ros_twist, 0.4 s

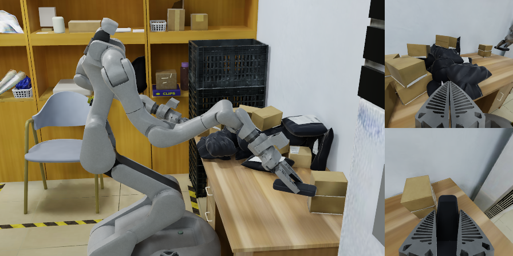R 524 -485 134, 61 -39 -69, -53 -85 0, 63. L 272 237 121, 85 -40 -34, -42 -91 0, 0. Base. Camera -100 -1816 883, 15 93 -34, 99 -16 0

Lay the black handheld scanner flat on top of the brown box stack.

right_twist: {linear: {x: 0.216, y: 0.085, z: 0.142}, angular: {x: 0.02, y: 0.00, z: 0.50}}
right_gripper: {position: 0.023}
left_twist: {linear: {x: 0.000, y: 0.000, z: 0.000}, angular: {x: 0.00, y: 0.00, z: 0.00}}
left_gripper: {position: 0.000}
cmd_vel: {linear: {x: 0.000, y: 0.000}, angular: {z: 0.000}}
